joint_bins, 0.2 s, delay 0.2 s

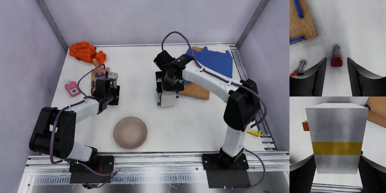R joints 40 108 94 -60 12 33, 314 -62 124, 34 3 -94, 9 -100 0, 70. L joints -14 84 35 3 -3 -2, 334 226 40, 68 -13 -72, -19 -98 0, 39. Camera -137 47 855, 50 1 -86, -1 -100 -2

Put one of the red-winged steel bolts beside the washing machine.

127 128 128 128 128 127 85 128 131 127 128 129 129 123
